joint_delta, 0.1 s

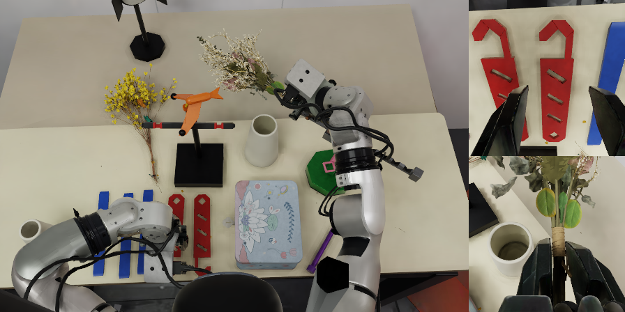R joints -88 -38 26 54 7 33 62, 461 -131 198, 57 49 -66, 76 -62 19, 11. L joints -83 69 -81 -20 14 -34 -71, 212 123 53, 0 0 -100, 6 100 0, 49. Camera -9 -3 864, 46 -2 -89, -5 -100 -1

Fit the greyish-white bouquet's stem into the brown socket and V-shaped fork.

R503500504504494506497489
